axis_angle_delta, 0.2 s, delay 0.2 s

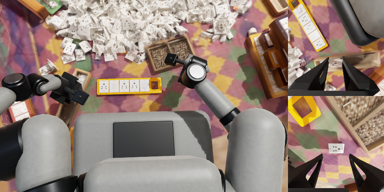R 351 -195 61, -2 -1 -100, 90 -43 -1, 74. L 272 240 109, -12 -34 -93, -86 50 -8, 36. Camera 86 21 939, 21 -4 -98, -3 -100 3

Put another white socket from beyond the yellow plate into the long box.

right position: 0.0 0.0 0.0; gripper: 7.5
left position: -3.0 4.7 -3.5; rotation: -0.26 0.56 0.79 12.6; gripper: 0.0
